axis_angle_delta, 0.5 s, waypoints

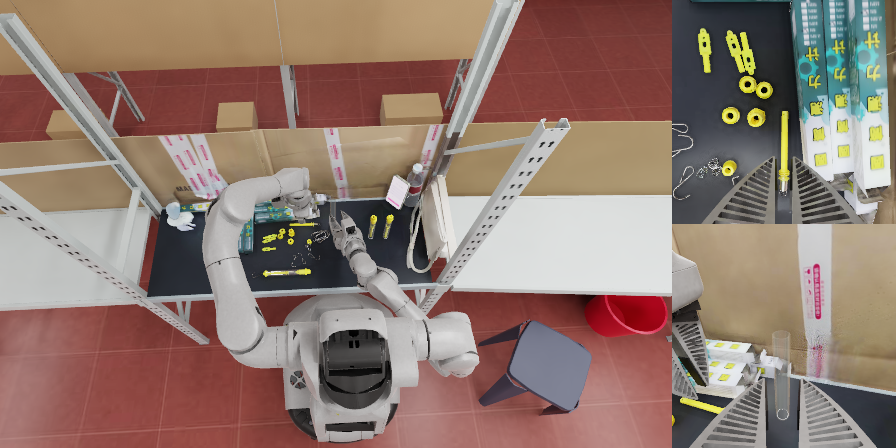R 567 1 105, 87 23 -43, 26 -97 0, 33. L 581 134 68, 11 -1 -99, 99 -4 11, 15. Camera -173 45 1453, 46 -2 -89, -5 -100 0

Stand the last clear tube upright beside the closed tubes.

right position: 3.7 1.1 -1.7; rotation: -0.27 -0.46 0.85 0.2; gripper: 3.5
left position: 0.1 0.2 -0.1; rotation: 0.60 0.34 -0.72 0.3; gripper: 1.5
